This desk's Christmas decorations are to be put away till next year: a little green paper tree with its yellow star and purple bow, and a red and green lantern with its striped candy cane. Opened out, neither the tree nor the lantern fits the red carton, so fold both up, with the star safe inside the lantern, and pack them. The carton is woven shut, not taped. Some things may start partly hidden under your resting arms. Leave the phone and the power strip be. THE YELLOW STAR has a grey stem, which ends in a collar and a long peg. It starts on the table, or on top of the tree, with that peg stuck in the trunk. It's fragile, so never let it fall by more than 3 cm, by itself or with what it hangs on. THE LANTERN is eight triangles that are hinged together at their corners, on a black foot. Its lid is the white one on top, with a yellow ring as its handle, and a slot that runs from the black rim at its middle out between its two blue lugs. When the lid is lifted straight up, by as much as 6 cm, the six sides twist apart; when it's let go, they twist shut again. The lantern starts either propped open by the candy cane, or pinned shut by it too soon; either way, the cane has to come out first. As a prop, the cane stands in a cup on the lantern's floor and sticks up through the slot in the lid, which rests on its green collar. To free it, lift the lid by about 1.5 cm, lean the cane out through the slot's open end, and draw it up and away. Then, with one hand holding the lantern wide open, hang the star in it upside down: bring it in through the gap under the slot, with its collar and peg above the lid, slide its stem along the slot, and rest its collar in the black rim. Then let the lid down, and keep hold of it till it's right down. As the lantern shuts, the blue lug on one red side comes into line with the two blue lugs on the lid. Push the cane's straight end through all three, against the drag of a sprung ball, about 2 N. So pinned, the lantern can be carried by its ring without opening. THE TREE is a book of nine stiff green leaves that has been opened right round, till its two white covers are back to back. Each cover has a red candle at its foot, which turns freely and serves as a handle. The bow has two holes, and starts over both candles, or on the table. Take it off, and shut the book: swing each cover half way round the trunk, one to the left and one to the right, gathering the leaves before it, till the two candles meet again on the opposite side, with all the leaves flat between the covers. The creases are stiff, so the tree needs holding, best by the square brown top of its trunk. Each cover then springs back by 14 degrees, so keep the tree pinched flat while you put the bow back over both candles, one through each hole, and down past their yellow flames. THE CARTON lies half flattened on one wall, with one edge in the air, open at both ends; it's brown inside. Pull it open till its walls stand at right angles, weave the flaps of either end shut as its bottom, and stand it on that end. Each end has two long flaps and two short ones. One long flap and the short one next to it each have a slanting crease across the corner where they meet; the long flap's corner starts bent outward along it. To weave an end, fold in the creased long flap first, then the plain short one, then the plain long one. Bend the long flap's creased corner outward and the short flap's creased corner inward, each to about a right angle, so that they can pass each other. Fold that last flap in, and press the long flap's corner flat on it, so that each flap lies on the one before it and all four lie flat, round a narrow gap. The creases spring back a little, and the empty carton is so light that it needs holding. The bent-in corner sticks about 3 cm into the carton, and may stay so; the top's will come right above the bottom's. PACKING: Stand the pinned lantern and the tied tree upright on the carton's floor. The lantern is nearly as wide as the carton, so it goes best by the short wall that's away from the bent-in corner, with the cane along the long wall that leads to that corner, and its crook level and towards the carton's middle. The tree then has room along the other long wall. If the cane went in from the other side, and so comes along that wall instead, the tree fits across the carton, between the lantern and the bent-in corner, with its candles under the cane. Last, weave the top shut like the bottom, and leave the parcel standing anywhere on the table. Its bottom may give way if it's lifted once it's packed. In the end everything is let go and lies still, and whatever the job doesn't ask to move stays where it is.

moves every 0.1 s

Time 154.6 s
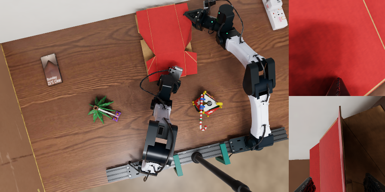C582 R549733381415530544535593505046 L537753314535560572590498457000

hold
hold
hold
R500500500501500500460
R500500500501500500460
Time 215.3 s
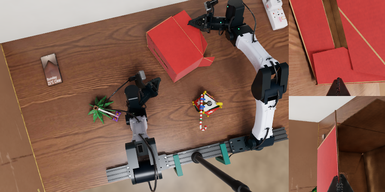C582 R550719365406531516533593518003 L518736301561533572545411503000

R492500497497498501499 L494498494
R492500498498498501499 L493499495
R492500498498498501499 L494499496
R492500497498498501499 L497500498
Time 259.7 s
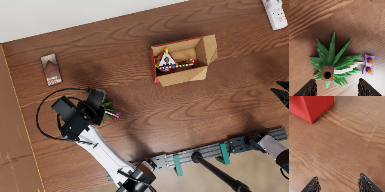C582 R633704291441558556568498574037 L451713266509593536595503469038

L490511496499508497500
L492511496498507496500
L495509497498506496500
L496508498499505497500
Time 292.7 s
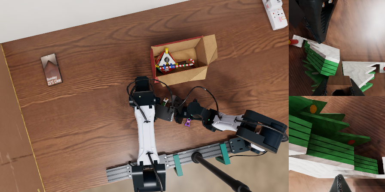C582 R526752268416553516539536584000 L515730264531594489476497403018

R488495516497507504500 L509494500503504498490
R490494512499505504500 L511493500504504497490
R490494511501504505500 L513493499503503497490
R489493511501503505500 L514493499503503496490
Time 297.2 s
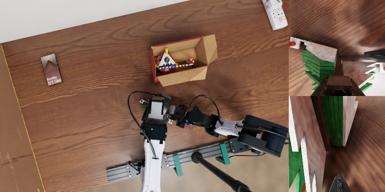C582 R528751263416551521526505596000 L515730263511595530595499469018

R510501491508496497500 L495493506503469501490
R510502491508496496500 L495490508503469502490
R510503491508496496500 L494490508504469502490
R510502491508495496500 L495490509504469502490
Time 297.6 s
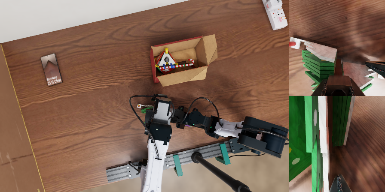C582 R527750261416550521523497597000 L515730262502595530600499496018

R510503490508495496500 L495489510505469502490
R510502489508495496500 L495488511506469502490
R504502490508495497500 L495486513507469502490
R498501492508495497500 L496484514508469501490
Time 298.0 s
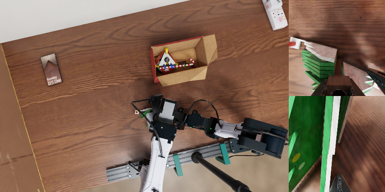C582 R527751260416550523520489597000 L514731260492596527597502524018

R499503491507494496500 L496484514508469501490
R501506490507494495500 L497484514508469501490
R502508489507494494500 L499485514508469501490
R502508489507494494500 L500485514509470501490
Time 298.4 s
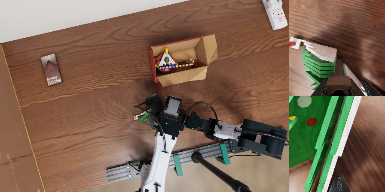C582 R526750259416549523517483597000 L513731260483596524588504547018

R502507490507494495500 L500485515509470501490
R502507490507494495500 L500485514509470501490
R501507489507494495500 L501486515510470501490
R500507489507494495500 L501486514510470501490
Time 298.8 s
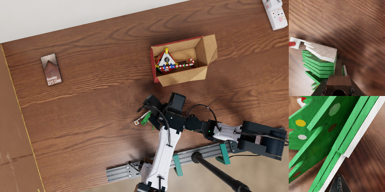C582 R525750257416549523512475596000 L513731260474595518569506572018

R500507490507494495500 L501487514510470500490
R501509491507494494500 L502488513509470500490
R501509491506494494500 L503489513508470500490
R500509490506493494500 L504489513509471500490
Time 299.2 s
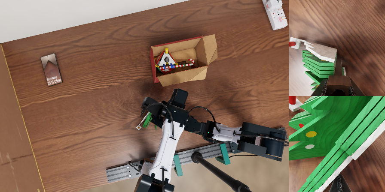C582 R524750256416549524508468594000 L513730259468594509545507589018

R499509489506493495500 L504489514509471500490
R499508488507493495500 L504489513509471500490
R498509488507493495500 L504490513509471499490
R498508488507493495500 L504491513509470499490
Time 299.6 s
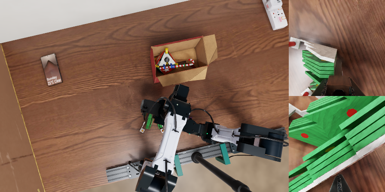C582 R522750255416549525504461592000 L513730260464593502519505598018

R494505490505494498500 L508493510508478498490
R491502493503495500500 L512495509507487497490
R491501494502496501500 L512496507506493496490
R490500495501497502500 L513495507505497497490
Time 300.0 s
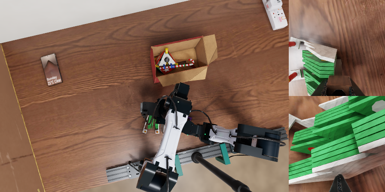C582 R520750253416548524502458591000 L513730260462593500505502600018

R490500496501497502500 L515495507504499496490
R490499497501497502500 L516496507504500496490
R490499498501498502500 L518496506503500495490
R489499497501497503500 L520497505503500494490
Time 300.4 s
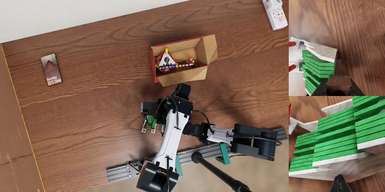C582 R517750254415546525503457590000 L512729261459591502505500600018

R488499496501497503500 L522497504503500493490
R489499495500497502500 L524498503502500491490
R492498495500497501500 L524499502501500490490
R493498494500496501500 L525500502501500489490
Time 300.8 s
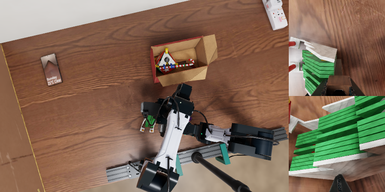C582 R516750254414545525504457590000 L512729261456590503505499600018

R494498494500496501500 L525500502501500488490
R494498494500496501500 L525500501500500489490
R494498494500496501500 L525500501500500489490
R494498494500496501500 L525500501500499488490
R494498494500496501500 L525500501500500488490
R494498494500496501500 L525500502500500488490
R494498494500496501500 L525500501500500488490
R494498494500496501500 L525500501500500488490
R508498499500499499500 L517503501501499489490
R523498504499502497500 L508507501502497490490
R530498506499503496500 L504508500502497491490
R537492495499501497500 L500509499502498493490
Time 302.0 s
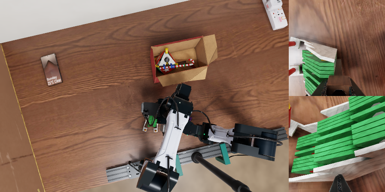C582 R520750254415547526504457590000 L513731261461592503503498600018

R539487486500499499500 L494506499502499496490
R534491485 L493503500502500498490
R539499490494501497515 L494502500
R546505496489505495515 L495502501
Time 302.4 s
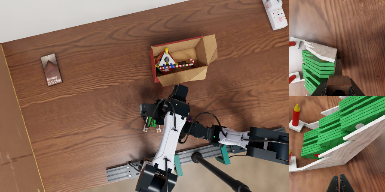C582 R529746252415547525504458591009 L513732261464593504502497600018

R549507499485507495511 L495502501
R549507499483508496517 L495502501501500501539
R551510497482509496516 L495502501501500501539
R550512494482508495507 L495501500500500501528
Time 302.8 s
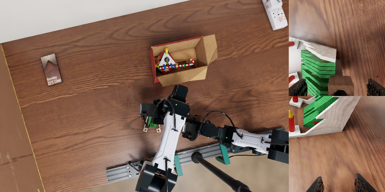C582 R543746252420554526511470595030 L513733261464593504502496600055

R550512493482508496516 L497499498500500494512
R551512492481508496516 L499499496499500488512
R548512491482508496508 L501498495499501486506
R545507492482508498516 L503496495500502483512
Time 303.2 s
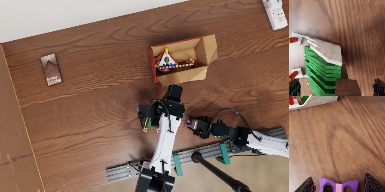C582 R557746252424561524519485597050 L512733259474596502499497600069

R544502493481509499516 L503496494500503481511
R532503493486506500507 L505495490499505479516
R516504492491502501500 L509494487498507478512
R511513492493500498500 L509496490497525484506
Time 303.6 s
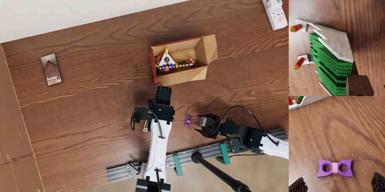C582 R563743252424561524525494597061 L513732257491600502499498600088

R513517493494500496500 L507498494497542491500
R512516494495500496500 L504499496498555496500
R512516494496500496500 L501499497499560498500
R512516494496500496500 L499499497500563499500
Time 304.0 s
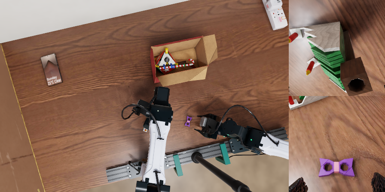C582 R563743252424561522525496597061 L515731256500600502541499591088

R512516494496500496500 L498499498500564500500
R512516494496500496500 L498499498500565500500
R512516494496500496500 L497498498500565500500
R512516494496500496500 L497498499500566501500
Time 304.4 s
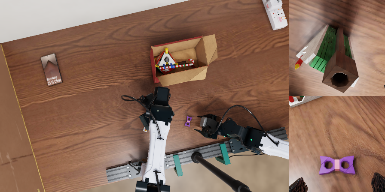C582 R564744251425562522525497597061 L514731257501600501590499544088

R510513495497500497500 L497498499500566501500
R507507497 L498508501500548500500
R503503499 L498515503500530500500
R502502500 L498520502499515500500
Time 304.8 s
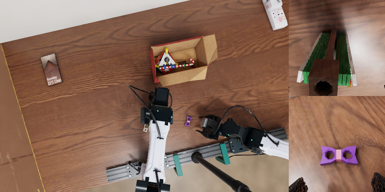C582 R566746250426564521525498597061 L514734257502600500600498501088

R502502500 L498519502499508500500
R502503500 L498518500499504500500
R502502499 L498515500
R502502499 L498513500
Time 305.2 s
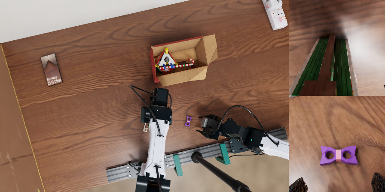C582 R566746250426564521525498597061 L514739257502600500600498497088

R502502499 L498510500
R502502499 L498509502
R502503499 L499509505
R501502500 L499510506501501500500
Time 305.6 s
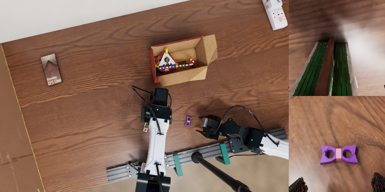C582 R566747250426564521525498597061 L514741258502600500600498497088

L498509504
L498506501
L498504501
L498503501
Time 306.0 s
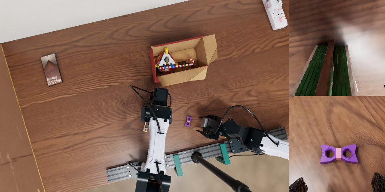C582 R566747250426564521525498597061 L514742258502600501600498497088

L498503501
L498503502
L498503501
L498503501
L498503501
L498503502
L498503502
L498503501
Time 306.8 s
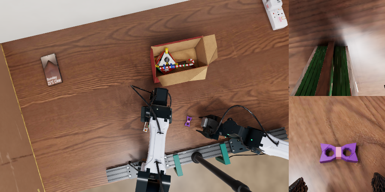C582 R566747250426565520525498597061 L514742258502600501600498496088

L498502501
L498502501
L498502501
L498502501
L498502501
L499502501
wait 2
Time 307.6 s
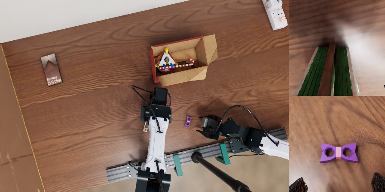C582 R566747250426565520525498597061 L513742259502600501600498496088

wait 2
L496497496
L494494493
L493494492
L493495493500500500500
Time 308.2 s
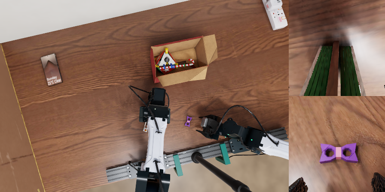C582 R566747250426565520525498597061 L512743258502600500600498497088

L495494494500501500460
L498494496500501500460
L500494497501501500460
L500494498501500500460
